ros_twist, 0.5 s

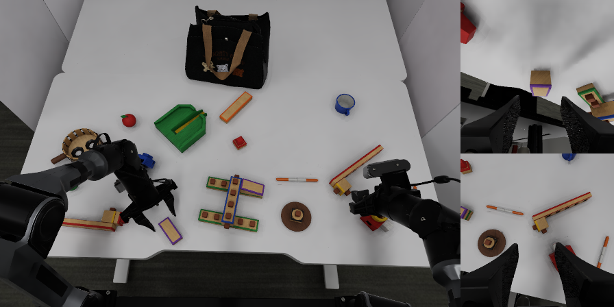R 245 -313 165, 51 11 -85, 23 -97 1, 49. L 200 168 61, -39 -31 -86, 63 -78 -1, 54. Camera -3 -9 848, 44 1 -90, 3 -100 0

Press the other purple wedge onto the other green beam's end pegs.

right_twist: {linear: {x: 0.000, y: 0.000, z: 0.000}, angular: {x: 0.00, y: 0.00, z: 0.00}}
right_gripper: {position: 0.049}
left_twist: {linear: {x: -0.024, y: -0.021, z: -0.052}, angular: {x: 0.00, y: 0.00, z: -0.01}}
left_gripper: {position: 0.055}
